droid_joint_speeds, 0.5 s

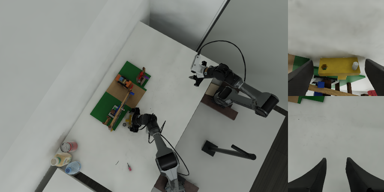R joints -10 56 -38 14 51 -26, 222 -299 160, 46 7 -89, 14 -99 0, 30. L joints -40 122 -80 37 46 89, 406 93 19, 45 22 -87, -43 90 0, 83. Camera 291 131 1440, 8 -14 -99, -86 -50 0

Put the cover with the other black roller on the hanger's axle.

[0.00, 0.00, 0.00, 0.00, 0.00, 0.00, 0.66, 0.00, 0.00, 0.00, 0.00, 0.00, 0.00, 0.78]
